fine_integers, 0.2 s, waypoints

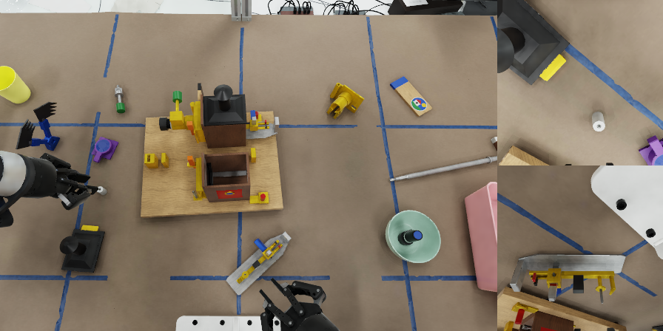R 174 -66 136, 55 48 -69, -66 75 -1, 27. L 397 338 103, 19 -29 -94, 78 63 -4, 34. Camera 187 -18 796, 35 -1 -94, 0 -100 1
17357,-6602,13599,-8379,22000,3472,2709,39737,33819,10290,12085,25615,-2664,3419

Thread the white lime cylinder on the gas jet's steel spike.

17370,-6632,13587,-8398,22005,3451,2721,40334,35438,10409,12794,25106,-2185,3400
